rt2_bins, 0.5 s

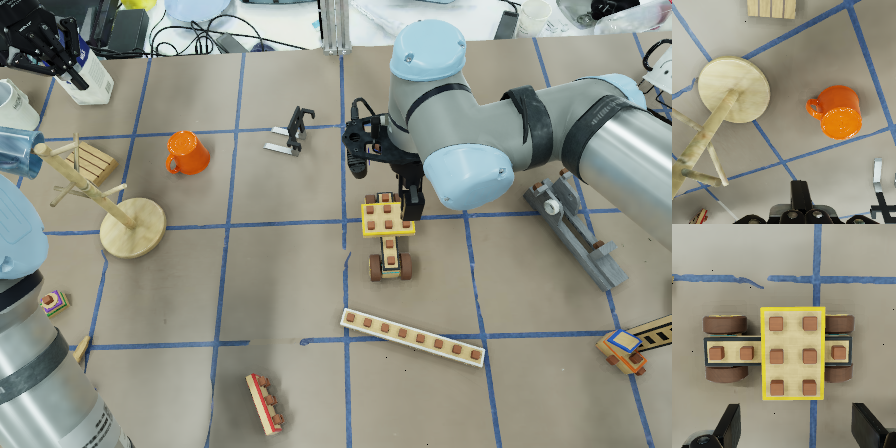R 521 -108 157, -2 0 -100, 100 1 -2, 76. L 699 425 269, -28 -31 -91, 88 -47 -11, 0. Camera 177 -20 802, 42 4 -91, -2 -100 -5

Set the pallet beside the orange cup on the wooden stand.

0 128 128 128 128 128 128 35 135 166 118 128 119 128 254
